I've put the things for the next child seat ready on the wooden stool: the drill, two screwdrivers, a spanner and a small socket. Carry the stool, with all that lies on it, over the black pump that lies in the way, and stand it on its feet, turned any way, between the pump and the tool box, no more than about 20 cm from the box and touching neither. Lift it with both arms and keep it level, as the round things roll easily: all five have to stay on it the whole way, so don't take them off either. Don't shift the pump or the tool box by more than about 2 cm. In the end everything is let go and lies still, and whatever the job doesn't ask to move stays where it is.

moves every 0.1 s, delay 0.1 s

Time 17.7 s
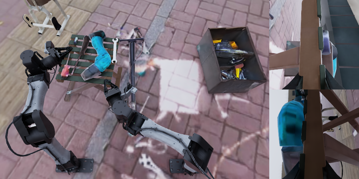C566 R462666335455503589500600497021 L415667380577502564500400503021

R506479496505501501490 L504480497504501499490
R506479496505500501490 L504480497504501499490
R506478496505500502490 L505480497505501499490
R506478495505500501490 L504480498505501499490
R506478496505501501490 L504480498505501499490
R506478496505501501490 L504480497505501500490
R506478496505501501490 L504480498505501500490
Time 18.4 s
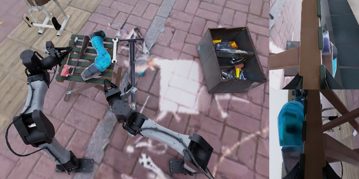C566 R462666335455503589500600496021 L415667380577502564500400503021

R506478496505500502490 L504480498505501499490
R506479495505500501490 L504480497505501499490
R506479496505500501490 L504480497505501499490
R500500500500500500490 L500500500500500500490
hold
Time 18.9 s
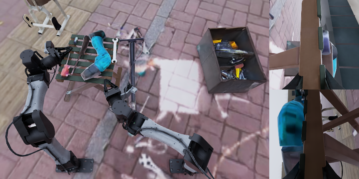C566 R462666335455503589500600496021 L415667380577502564500400503021

hold
R500497500 L502496500
R500496499 L503494500
R500495499 L502493500
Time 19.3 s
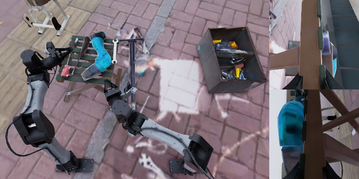C566 R462667335455505589499600494021 L415669380577504564501400505021

R500495499 L501494500
R500495500 L501494500
R500495500 L501493500
R500495499 L501494500
R500495499 L501494500
R500495499 L501494500
R500495499 L501494500
R500495499 L501494500
R500495500 L500494500
R500496500 L500494500
R500496500 L500494500
R500496500 L500494500
R500496500 L500494500
R500496500 L500495500
R500496500 L501495500
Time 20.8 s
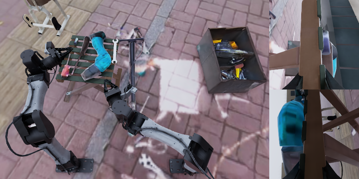C566 R462667335455504589499600495021 L415668380577504564501400505021

R500497500 L501495500
R500497500 L501496500
R500497500 L500496500
R500497500 L500496500
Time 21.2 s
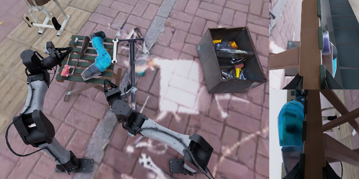C566 R462667335455504589500600495021 L415668380577503564500400504021

R500497500 L500496500
R500497500 L501496500
R500497500 L501496500
R500498500 L500496500
R500498500 L500496500
R500498500 L500497500
R500498500 L500497500
R504482496504500503490 L503484497508501501490
R509465492508500506490 L505471494514501502490
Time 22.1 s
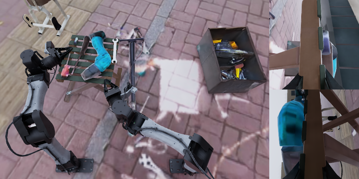C566 R463666335455504589500600496021 L415668380577503564500400504021

R510448490508500509490 L504457491515501503490
R513433489508500511490 L504447488516501504490
R513423488506500513490 L503439486515500505490
R513431488505500513490 L504447486514500505490
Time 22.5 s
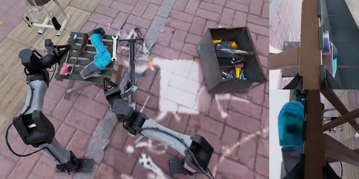C566 R463661335455501589502600500021 L415662380577499564499400500021

R513430486505500514490 L504448484514500506490
R513444488503500514490 L503464487512501506490
R512456491502500515490 L503477492511501507490
R512465493501500515490 L503487494510501507490
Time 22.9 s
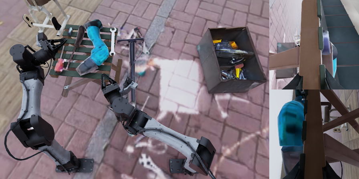C566 R463650333454498589502600503021 L415649378576496564498400496021

R511469494501500515490 L503492495510501507490
R511469494501500515490 L503492495510501506490
R512468494501500514490 L503491495510501506490
R512468494501500514490 L503491495510501506490
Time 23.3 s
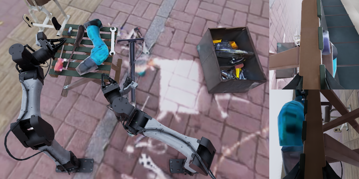C566 R463650333454498589502600503021 L415649378576497564498400496021

R511468494501500514490 L503491495510501506490
R511468494501500514490 L503491495510501506490
R511468494501500514490 L503491495510501506490
R512468494501500515490 L503491495510501506490
R511468494501500515490 L503492495510501506490
R511469494502500514490 L503491495510501506490
R511468494502500514490 L503491495510501506490
R510475495501501512490 L503493496508501505490
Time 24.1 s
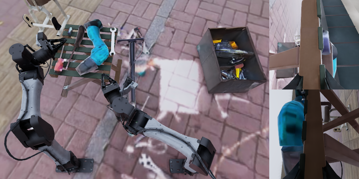C566 R463650333454499589502600502021 L415649378576497564499400497021

R508480496501501510490 L502495497506501504490
R507483496500501508490 L502497497505501503490
R507483496500501508490 L502496497505501503490
R507483496501501508490 L502495497506501503490
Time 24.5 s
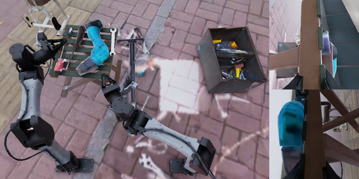C566 R463650333454499589501600502021 L415650378576498564499400498021

R507482497501501508490 L502495497506501503490
R507482497501501508490 L502495497506501503490
R507482497501501508490 L502495497506501503490
R507482497501501508490 L502495497506501503490
R507482496501500508490 L502495497506501503490
R507482497501500508490 L502495497506501503490
R507483497501500508490 L502495498506501503490
R507484497501500508490 L502495498505501503490
R507484497501501508490 L502496498505501502490
R507484497501501508490 L502496498506501502490
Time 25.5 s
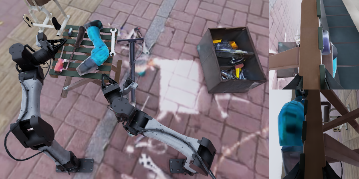C566 R463650333454499589501600501021 L415650378576498564499400498021

R507483498501501508490 L502495499506501502490
R506487498501501506490 L501497499505501502490
R505490499500500505490 L501498500504501501490
R505493499500500504490 L501500500503501501490
R504496499499501503490 L501501500502501500490
R503498499 L501502501501501500490
R503500500499500502490 L501503501
R503500500 L501503501
R503500500 L501503501
R503499499 L501503501
R503500499 L501503501
R503500499 L501503501
R503500499 L501503501
R503500499 L501503501
R503499499 L501502501
R503500499 L500502501
R502500499
hold
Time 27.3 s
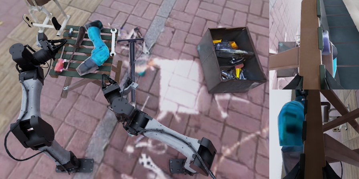C566 R463650332454500589501600501021 L416650378577498564499400498021

hold
R502500500
R507503499499500501490 L505502500499500499490
R512506499499500500490 L510502499498500498490
R522506497 L521500497
R530503496 L527495495501499499490
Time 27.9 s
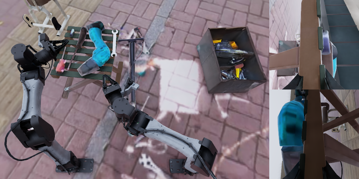C566 R465651332455501589502600500020 L418652378578499563499400500021

R538498496501498501490 L534487494503497499490
R542495497502497501490 L537481492505496499490
R533495498503497501490 L528480493506496499490
R532495498503497502490 L527480494506496499490
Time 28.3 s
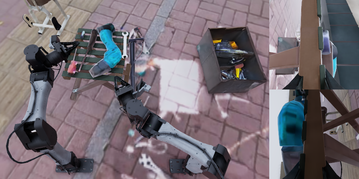C566 R478652331455502589502600498020 L431653376578500563499400502021

R532496499504496502490 L529481494507496499490
R537497500504496503490 L533482494508496499490
R541496499504497503490 L536481495509495499490
R540494499505497503490 L537479495509496498490
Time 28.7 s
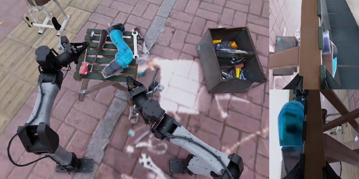C566 R491651330453502588501600498020 L443652375577500564499400501021

R539492499506497503490 L536476495510495498490
R539490500507496503490 L535474496511495498490
R538488500508496503490 L534473496512494498490
R538487500508496503490 L534471496512494498490
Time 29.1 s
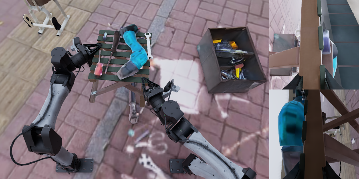C566 R506652330452502588501600498020 L458653374577501564499400502021

R537485501509496502490 L533470496513494497490
R537484501510496502490 L533469497513494497490
R537483502511496501490 L534467499514494497490
R538482503512497501490 L535466500514495497490
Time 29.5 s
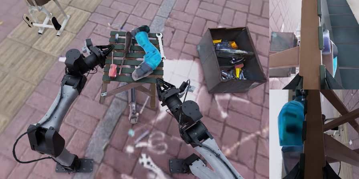C566 R521652329450502587501600498020 L471653372575501566500400502021

R539481504512497500490 L537466501514495497490
R540480505513498499490 L538465503515496497490
R542482507513498498490 L541468505514496496490
R543485508512499498490 L542472507514497496490
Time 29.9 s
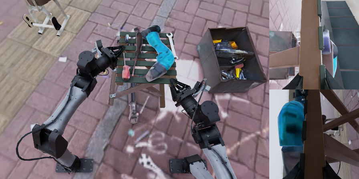C566 R535651329448501585500600499020 L484651370573501568500400501021

R543486509511498497490 L542474507513496496490
R543488509511498497490 L542475507512497496490
R544488509510498497490 L542475507512496496490
R544489511510498496490 L541476507512496496490
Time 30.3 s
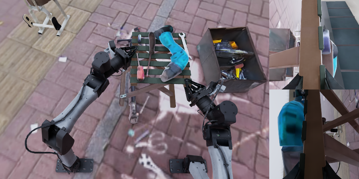C566 R550651329447501585500600499020 L499651369573501568501400501021

R530489512510498496490 L527476508512496496490
R531490513509497496490 L526476509512495496490
R536490513509498496490 L530475508512495496490
R544490512509498496490 L538473507512495496490
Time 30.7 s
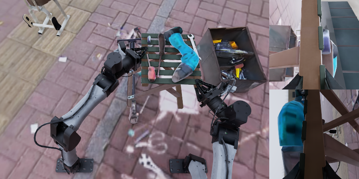C566 R561653329446502584498600497020 L509653369572504569502400503021

R534488510509498495490 L529472506513496495490
R533491510509498495490 L527474505513496495490
R536494510508498495490 L529476505513495494490
R544498510507497495490 L537479505513495494490
